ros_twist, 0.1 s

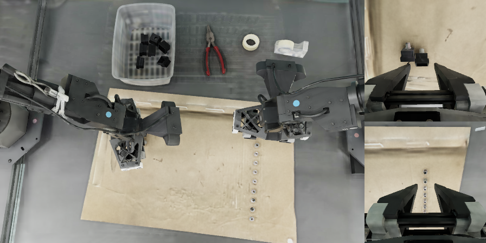R -12 -164 72, 4 1 -100, -7 -100 -1, 27. L -38 136 34, -2 0 -100, -98 -18 2, 43. Camera -168 -18 788, 24 5 -97, 4 -100 -4

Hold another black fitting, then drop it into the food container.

right_twist: {linear: {x: 0.000, y: 0.000, z: 0.000}, angular: {x: 0.00, y: 0.00, z: 0.00}}
right_gripper: {position: 0.028}
left_twist: {linear: {x: 0.000, y: -0.003, z: -0.014}, angular: {x: -0.03, y: 0.00, z: 0.01}}
left_gripper: {position: 0.043}
